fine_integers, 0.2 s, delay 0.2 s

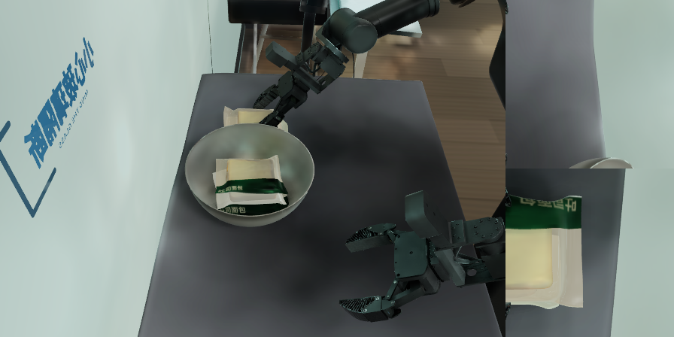R 442 -309 64, 67 7 -74, 11 -99 1, 77. L 267 232 198, 80 -11 -59, -14 -99 -1, 105. Camera 383 639 875, 5 -69 -73, -100 -8 1
44197,-30923,6364,-28986,-1614,-11166,7743,26718,23161,19754,27429,-1907,14002,10520

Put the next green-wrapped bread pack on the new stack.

44097,-30891,5920,-28968,-1608,-11192,9526,26718,23161,19754,27429,-1907,14002,10520
